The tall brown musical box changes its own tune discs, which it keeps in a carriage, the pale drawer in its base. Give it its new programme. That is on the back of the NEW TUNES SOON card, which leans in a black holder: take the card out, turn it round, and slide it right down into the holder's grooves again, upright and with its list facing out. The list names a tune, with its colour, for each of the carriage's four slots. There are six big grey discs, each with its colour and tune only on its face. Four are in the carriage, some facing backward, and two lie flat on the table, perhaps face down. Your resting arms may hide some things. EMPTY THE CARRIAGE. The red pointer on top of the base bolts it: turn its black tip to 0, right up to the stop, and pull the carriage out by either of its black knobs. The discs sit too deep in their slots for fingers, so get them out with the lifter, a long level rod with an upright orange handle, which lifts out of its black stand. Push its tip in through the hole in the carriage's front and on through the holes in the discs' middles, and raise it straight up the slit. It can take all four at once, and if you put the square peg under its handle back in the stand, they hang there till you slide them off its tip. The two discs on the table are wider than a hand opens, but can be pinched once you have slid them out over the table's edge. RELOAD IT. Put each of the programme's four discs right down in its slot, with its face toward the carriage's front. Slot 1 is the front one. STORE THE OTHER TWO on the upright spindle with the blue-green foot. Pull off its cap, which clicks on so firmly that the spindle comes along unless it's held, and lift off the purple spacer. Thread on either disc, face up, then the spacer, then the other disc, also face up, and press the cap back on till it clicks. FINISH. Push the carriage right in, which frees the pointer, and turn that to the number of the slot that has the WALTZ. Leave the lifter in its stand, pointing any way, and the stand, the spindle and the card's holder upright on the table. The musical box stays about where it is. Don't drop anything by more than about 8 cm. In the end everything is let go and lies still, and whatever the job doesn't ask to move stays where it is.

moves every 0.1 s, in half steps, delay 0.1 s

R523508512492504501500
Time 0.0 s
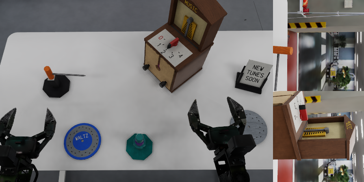C564 R556668333491505599600503509095e561656182 L420675328498507600600503501094e441656180

R544516527486508501500
R559502537486510501500e549512538
R561502537486510499500e566510543
R559502537486508497500
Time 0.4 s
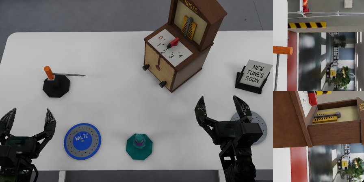C564 R564674337497517598600506502095e565658187 L420675328498507600600503501094e441656180

R557504538486510499500
R559502539488510499500e548506552
R559502539488510499500e561502555
R565514539484510497500
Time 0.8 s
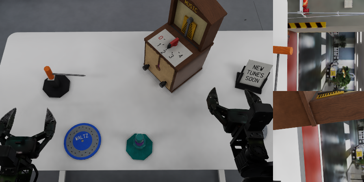C564 R575676344503528596600506495095e573659196 L420675328498507600600503501094e441656180

R563520537482510499500
R565516539484512501500e535498565
R565518537484512501500e537494565
R565520535482510497500
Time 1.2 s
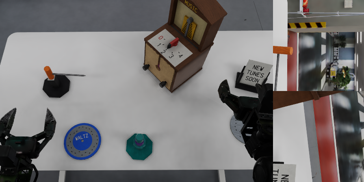C564 R587680351510540591599506487095e580660208 L420675328498507600600503501094e441656180

R561518535482510499500
R553512532484510501500
R548510528484512501500
R540510523482512501500
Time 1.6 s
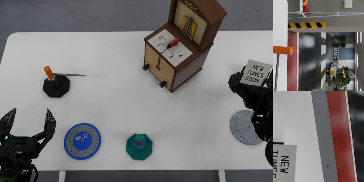C564 R597684357516551585598503480095e583659221 L420675328498507600600503501094e441656180

R534508521482512501500e509486563
R528506518484510501500e507484562
R525506516482510499500
R519506515488506501500
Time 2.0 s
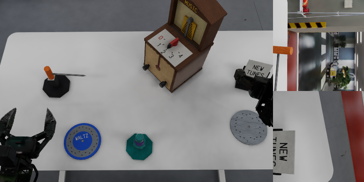C564 R604686360522562576596500472095e584656233 L420675328498507600600503501094e441656180

R515502515
R517510507
R517508507
R510506505
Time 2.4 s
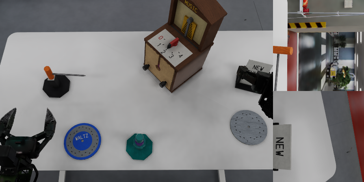C564 R606686362522564574596500471095e585655238 L420675328498507600600503501094e441656180

R510506505e516492501
R510508505e518492503
R514508503
R510508503
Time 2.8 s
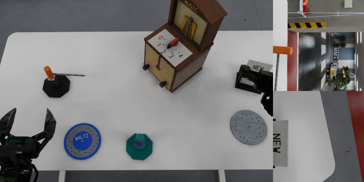C564 R608687363522564574596500471095e587654238 L420675328498507600600503501094e441656180

R510508505
R508506503
R504504502
R502504500
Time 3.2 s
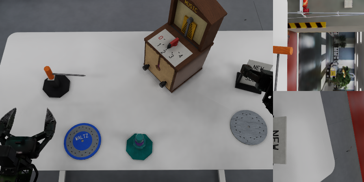C564 R610687364522564574596500471095e588653239 L420675328498507600600503501094e441656180

R502506500
R502506500
R502506500
hold
hold
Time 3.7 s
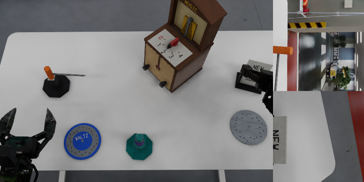C564 R610688364522564573596500471095e588653239 L420675328498507600600503501094e441656180

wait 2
R503510510
R506518522500502500500
R506522522
R504518522
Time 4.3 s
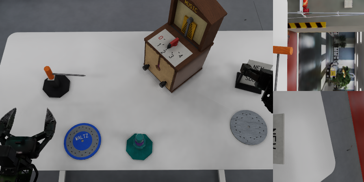C564 R611690367523564573595500470095e588652240 L420675328498507600600503501094e441656180

R503516518
R505514516
R505512512
R505510510
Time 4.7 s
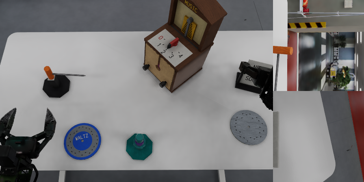C564 R612693370523564573595500470095e588651243 L420675328498507600600503501094e441656180

R503510510
R503510512
R503510510
R503508510
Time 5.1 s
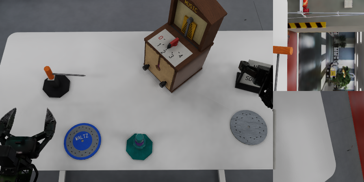C564 R613695373523564573595500470095e588650245 L420675328498507600600503501094e441656180

R503508510
R503510510
R502506506
hold
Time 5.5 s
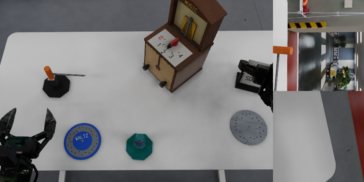C564 R613696374523564573595500470095e588650246 L420675328498507600600503501094e441656180

hold
hold
hold
R500500500500500500460 L500500500500500500460
R500500500500500500460 L500500500500500500460
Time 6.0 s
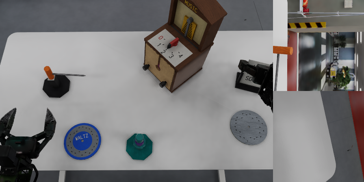C564 R613697375523564573595500470093e588650247 L420675328498507600600503501093e441656180

R500500500500500500460 L500500500500500500460
R500502500500500500460 L500500500500500500460
R500500500500500500460 L500500500500500500472
R500500500500500500460 L500500500500500500482
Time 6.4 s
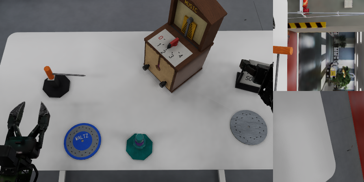C564 R613697375523564573595500470083e588650247 L420675328498507600600503501045e441656180

L500500500500500500491
hold
hold
hold
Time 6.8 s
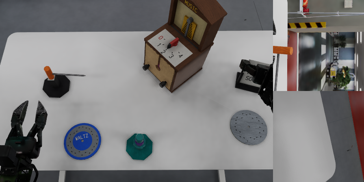C564 R613697375523564573595500470083e588649247 L420675328498507600600503501032e441656180

hold
R503476510 L528494500498512496500
R506452520 L556490500495526490500
R511430531 L570484500495532490500e427486492
R513424533 L570486498495530490500e413484495
R501422516502502502490 L574488498493532491500
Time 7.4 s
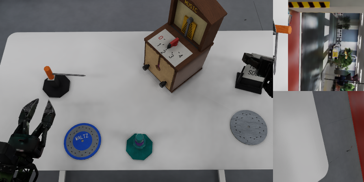C564 R614688378523565573596500470083e589647251 L431673328516510598599497485032e433654179

R490424499502502504490 L576488498493532491500
R488442501 L542488501498518494500e447488510
R468462497505502514490 L544486500498518494500e443488515
R444478478502504526490 L562492497495526492500
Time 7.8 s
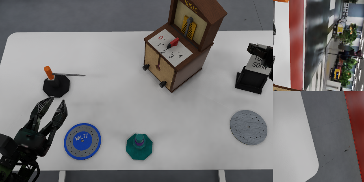C564 R613678378522566572595503469083e588645254 L443671328533512594594490468032e422653181

R428474476505504532490 L574486498495530490500
R432476475505506532490 L572482502495530490500
R432480473505506532490 L572480502495532488500
R432478473505506532490e461520491 L572480502495532488500
